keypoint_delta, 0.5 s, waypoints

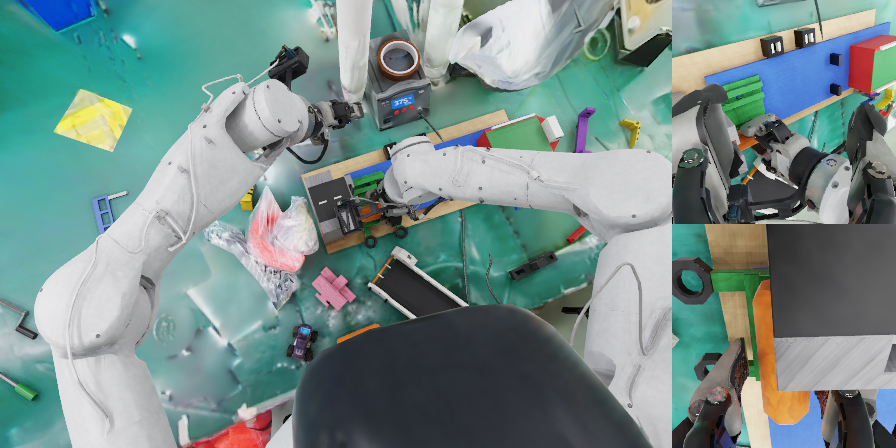R 96 993 254, -19 98 -4, -31 -2 95, 45. L 10 795 375, 48 79 38, 81 -57 16, 70. Camera 1044, 0 98 22, 100 0 0

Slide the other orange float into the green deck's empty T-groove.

R523389495503504516496497503 L436531380508447539510468567
